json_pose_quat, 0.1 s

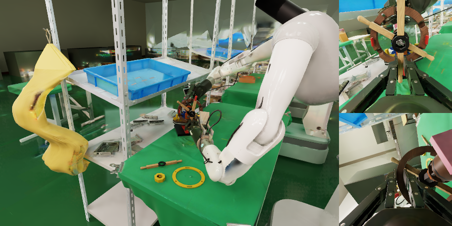R 438 64 235, 9 98 -19, -25 -17 -95, 16. L 390 102 143, 62 -78 1, -77 -61 -17, 12. Camera 2 988 551, 47 -81 -35, -86 -51 0
{"right": {"position": [0.438, 0.064, 0.235], "rotation": [0.633, -0.762, 0.127, 0.045], "gripper": 0.016}, "left": {"position": [0.390, 0.102, 0.143], "rotation": [0.254, 0.605, -0.358, 0.664], "gripper": 0.012}}

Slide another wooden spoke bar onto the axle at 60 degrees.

{"right": {"gripper": 0.000}, "left": {"position": [0.391, 0.102, 0.143], "rotation": [0.252, 0.604, -0.358, 0.666], "gripper": 0.000}}
